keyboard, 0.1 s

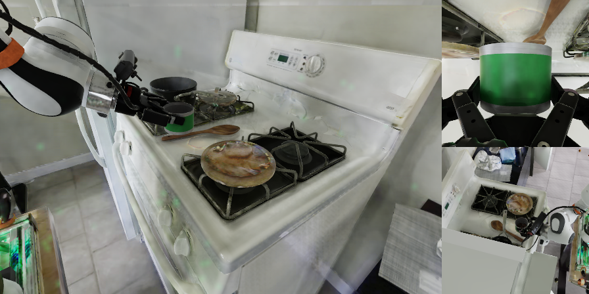R -100 250 553, 88 39 28, -30 -1 95, 82. Camera 354, 2 53 84, 100 -4 0

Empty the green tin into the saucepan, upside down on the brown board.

> a7 r19 w16 i2 q2 x40
